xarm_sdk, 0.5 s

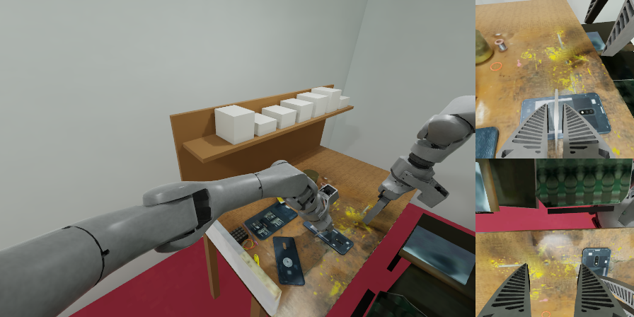R 545 -458 102, 15 10 -98, -58 81 0, 94. L 552 -306 30, 33 -52 -79, -86 -51 -3, 27. Base. Camera 46 27 618, 87 0 -50, 0 -100 0
right.set_servo_cartesian([544.9, -458.3, 102.3, -179.8, 10.3, -144.2])
right.set_gripper_position(664)
left.set_servo_cartesian([551.7, -305.5, 29.9, -178.1, -37.9, -60.7])
left.set_gripper_position(193)
base.move(0.0, 0.0, 0.0)

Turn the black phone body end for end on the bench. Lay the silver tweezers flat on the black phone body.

right.set_servo_cartesian([544.7, -458.2, 102.3, -179.9, 10.2, -144.2])
right.set_gripper_position(676)
left.set_servo_cartesian([537.6, -285.6, 77.7, -178.0, -38.4, -60.5])
left.set_gripper_position(360)
